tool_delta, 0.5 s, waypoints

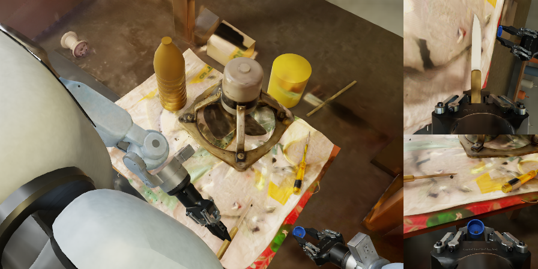R 256 968 283, -42 71 56, 80 0 60, 30. L 60 928 261, 63 54 -55, 54 -82 -19, 18. Camera 959, 0 86 52, 100 0 0

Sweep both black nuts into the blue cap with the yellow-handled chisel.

R496481495500500500493 L497529545500500500482
